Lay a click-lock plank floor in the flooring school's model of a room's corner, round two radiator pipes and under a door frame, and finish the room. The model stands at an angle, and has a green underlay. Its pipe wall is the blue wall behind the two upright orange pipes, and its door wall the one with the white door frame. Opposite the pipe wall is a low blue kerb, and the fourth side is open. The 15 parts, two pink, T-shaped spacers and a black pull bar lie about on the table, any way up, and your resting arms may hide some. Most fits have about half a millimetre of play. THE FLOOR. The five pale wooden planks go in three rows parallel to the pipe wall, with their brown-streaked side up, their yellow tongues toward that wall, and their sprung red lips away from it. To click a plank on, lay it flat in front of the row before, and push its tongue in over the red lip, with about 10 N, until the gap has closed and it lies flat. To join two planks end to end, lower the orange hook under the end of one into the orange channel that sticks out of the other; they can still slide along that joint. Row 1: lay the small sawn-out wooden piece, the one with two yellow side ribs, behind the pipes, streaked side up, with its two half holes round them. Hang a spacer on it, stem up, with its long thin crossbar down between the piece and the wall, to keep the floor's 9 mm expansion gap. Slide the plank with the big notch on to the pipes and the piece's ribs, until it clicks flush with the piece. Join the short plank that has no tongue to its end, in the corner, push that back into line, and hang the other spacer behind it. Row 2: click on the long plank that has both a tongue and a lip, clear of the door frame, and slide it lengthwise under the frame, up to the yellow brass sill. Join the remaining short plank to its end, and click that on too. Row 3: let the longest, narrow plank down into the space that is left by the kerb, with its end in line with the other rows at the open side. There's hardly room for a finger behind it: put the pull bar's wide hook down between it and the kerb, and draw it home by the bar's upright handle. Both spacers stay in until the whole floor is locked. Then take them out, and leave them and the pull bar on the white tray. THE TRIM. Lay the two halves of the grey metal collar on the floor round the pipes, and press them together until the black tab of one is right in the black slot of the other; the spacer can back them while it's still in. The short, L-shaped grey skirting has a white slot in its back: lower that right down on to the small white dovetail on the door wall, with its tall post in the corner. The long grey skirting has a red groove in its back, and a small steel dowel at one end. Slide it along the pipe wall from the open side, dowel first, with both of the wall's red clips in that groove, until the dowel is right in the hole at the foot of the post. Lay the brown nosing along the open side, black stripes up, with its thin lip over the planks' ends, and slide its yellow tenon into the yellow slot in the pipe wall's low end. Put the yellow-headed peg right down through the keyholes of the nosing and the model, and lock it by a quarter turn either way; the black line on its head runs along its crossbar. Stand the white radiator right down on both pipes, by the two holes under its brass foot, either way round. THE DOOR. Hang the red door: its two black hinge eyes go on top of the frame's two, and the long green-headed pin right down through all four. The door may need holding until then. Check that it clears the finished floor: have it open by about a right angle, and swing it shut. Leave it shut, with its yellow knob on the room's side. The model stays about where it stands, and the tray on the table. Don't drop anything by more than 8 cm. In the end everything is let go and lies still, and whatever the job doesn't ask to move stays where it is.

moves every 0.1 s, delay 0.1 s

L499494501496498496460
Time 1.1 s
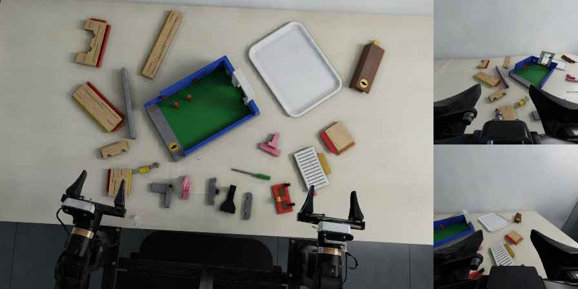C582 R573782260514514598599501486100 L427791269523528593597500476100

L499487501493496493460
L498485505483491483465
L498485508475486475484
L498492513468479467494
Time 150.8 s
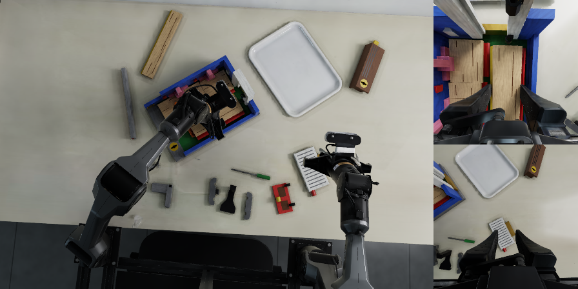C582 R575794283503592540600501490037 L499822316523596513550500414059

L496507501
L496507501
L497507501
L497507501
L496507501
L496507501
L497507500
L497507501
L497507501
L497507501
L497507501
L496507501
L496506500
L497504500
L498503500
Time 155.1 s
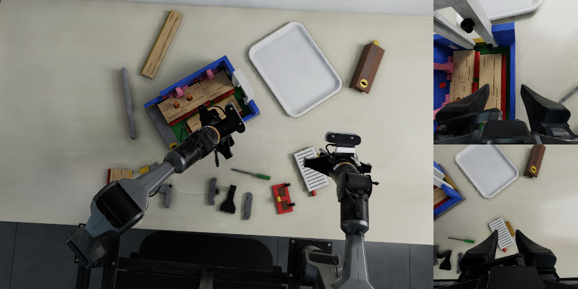C582 R575794283503592540600501490037 L504819308524590535549520415066

L500497500
L499497500
L500497500
L500498500
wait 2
L500499500500500500460
L500499500500500500460
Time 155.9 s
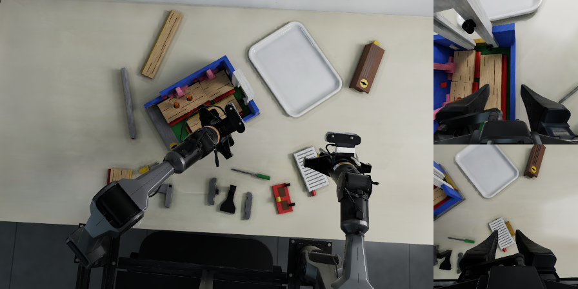C582 R575794283503592540600501490037 L504819308524590536549520415050

L500499500500500500460
L500499500500500500469
L500499500500500500482
hold
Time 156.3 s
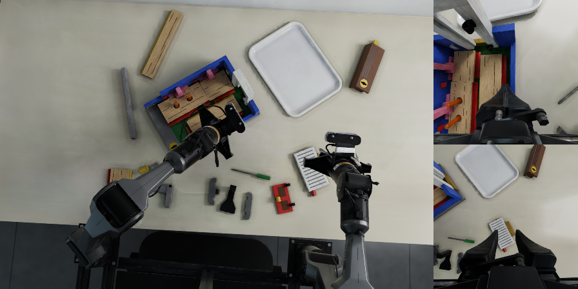C582 R575794283503592540600501490037 L504819308524590536549520415000

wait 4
L500503500
L499506500
L500508500
L500511500
L500513500
L499516500
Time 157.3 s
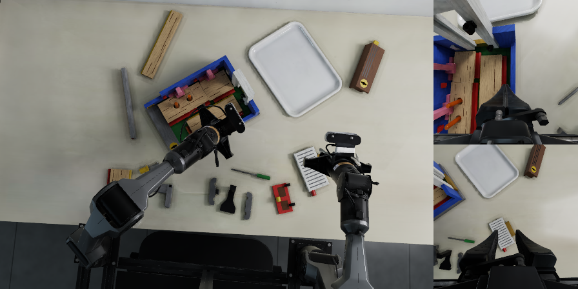C582 R575794283503592540600501490037 L505819308525590536549520416000

L499514499
L499511499
L499508499
L499508499
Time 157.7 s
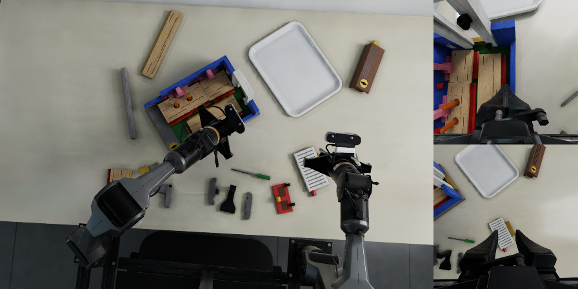C582 R575794283503592540600501490037 L505821308525590536549520415000

L499508499
L499508499
L499507499
L499507499
L499507499
L500506500
L500505500
L500505499
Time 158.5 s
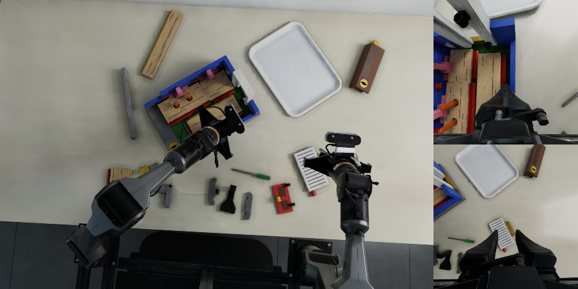C582 R575794283503592540600501490037 L504822308525590536549520415000

L500504500
L500504500
L500504500
L500504500
L500504500
L500503500
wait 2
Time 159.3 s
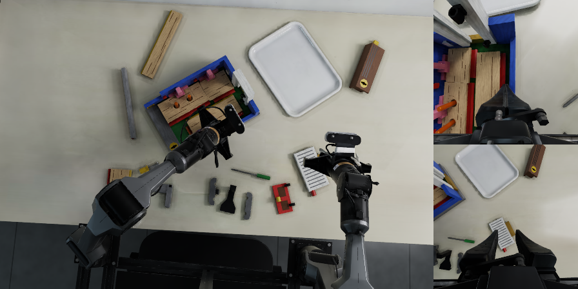C582 R575794283503592540600501490037 L504823308524590536549520415000

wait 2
L496501507
L491501514
L489501518
L488500522
L491499519
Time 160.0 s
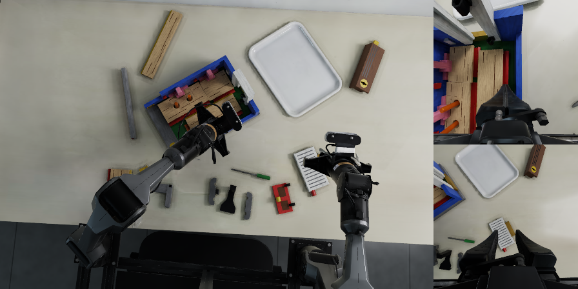C582 R575794283503592540600501490037 L501824311524591535548521415000

L493499516
L494499513
L493500515
L491500517
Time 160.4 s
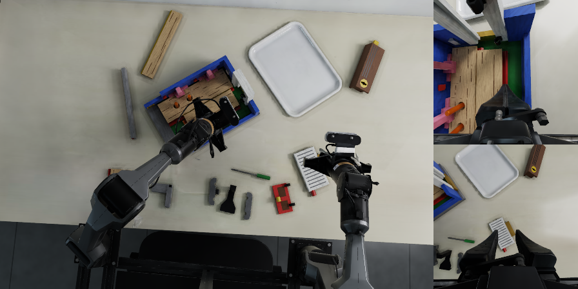C582 R575794283503592540600501490037 L501824313525590535548520414000

L489500520
L487501522
L485501525502497500500
L485501524502497500500
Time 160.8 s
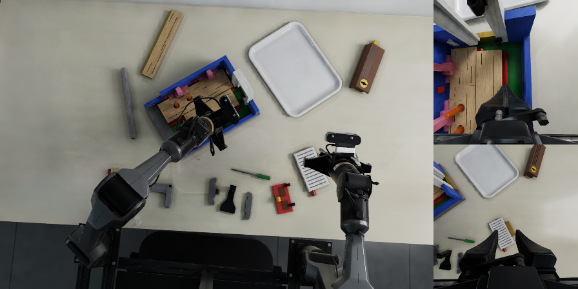C582 R575794283503592540600501490037 L501824315526591533547518414000

L485501520502497500500
L485501521502497500500
L485501521502497500500
L494499506502497500500
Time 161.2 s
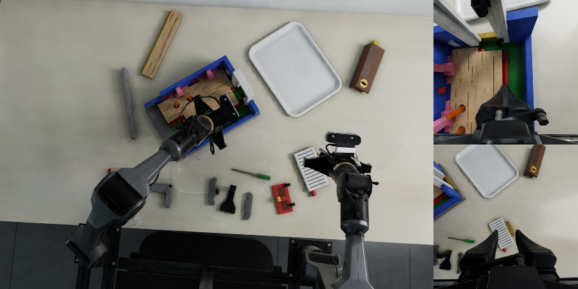C582 R575794283503592540600501490037 L501824315526591533547518414000

L503496491502497500500
L502496493502498500500
L500497495
L500497497
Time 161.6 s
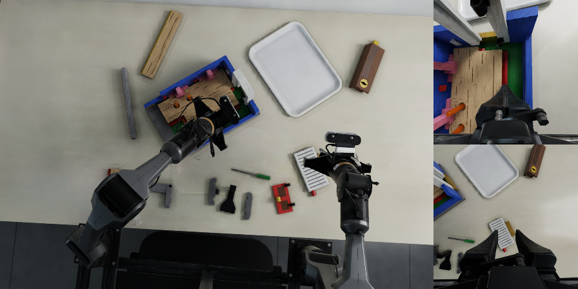C582 R575794283503592540600501490037 L501824314525590535548520415000

L499497498
L499497498
L499496498
L499496498
L499497498
L499497498
L499496498
L500497499
L500496499
L499496498
L500489497
L501482496499498500500
L489477498492484496500
L478474502485471493500
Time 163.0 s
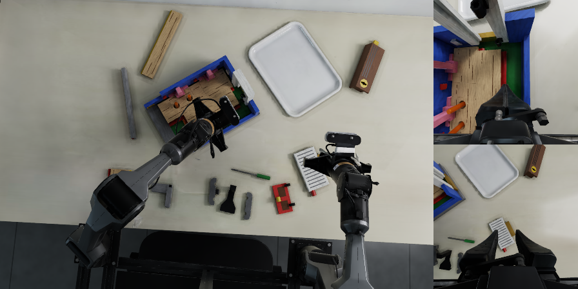C582 R575794283503592540600501490037 L501823313524591535550519416000

L469477504479457489500
L463482503475448487500
L463487498472444486500
L465490494471443486500
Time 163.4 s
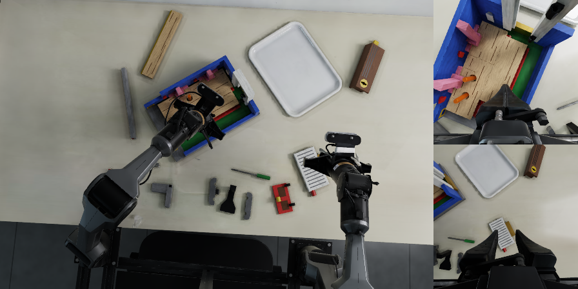C582 R575794283503592540600501490037 L491818314518595525584498446000

L470491492472445487500
L474491492473447488500
L480493492476454490500
L484495492479459491500
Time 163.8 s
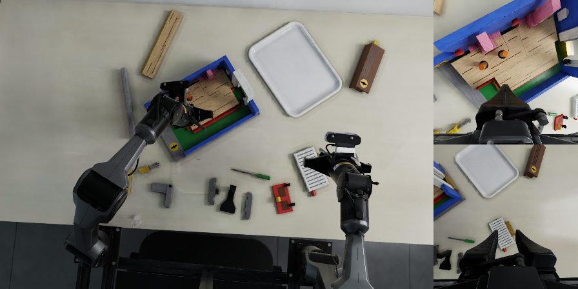C582 R575794283503592540600501490037 L479817312520598506597479516000

L490502493483469493500
L493509494486476494500
L496514493491486496500
L498518493494494498500
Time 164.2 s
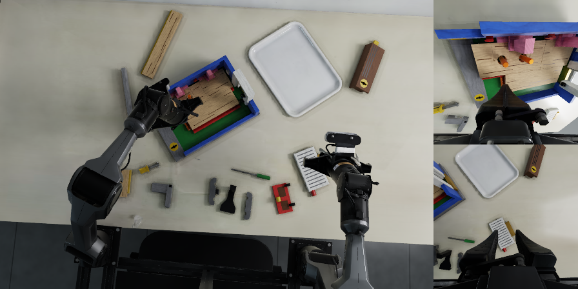C582 R575794283503592540600501490037 L476818312525597500587478545000

L500515495497498499500
L501511498
L501506498
L501503498
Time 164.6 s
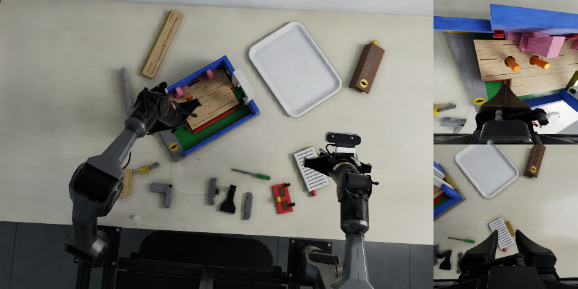C582 R575794283503592540600501490037 L476823311525597498585479548000

L501501497
L501501497
L501501497
L501501497
L501501497
L501501497
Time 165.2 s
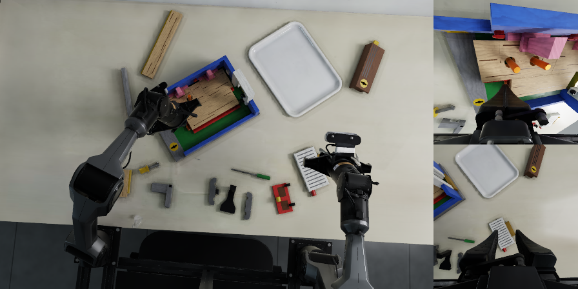C582 R575794283503592540600501490037 L476823311525597498585479549000

L501501497
hold
hold
hold
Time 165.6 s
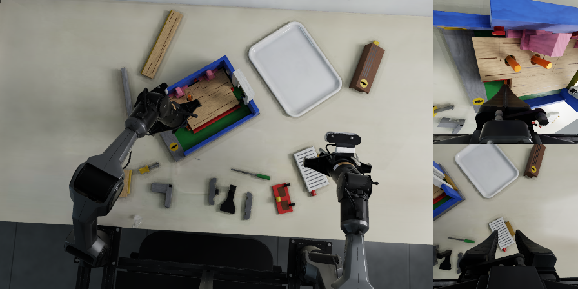C582 R575794283503592540600501490037 L476823310526597497585479549000

hold
L505500503
L509500506
L514499509
L516497511
L517499510
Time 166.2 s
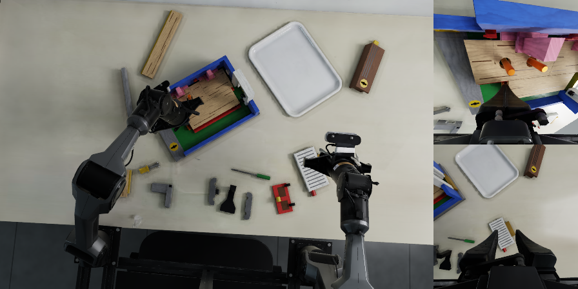C582 R575794283503592540600501490037 L479824313526596498584478549000

L517499509
L514499507
L511500506
L507500503
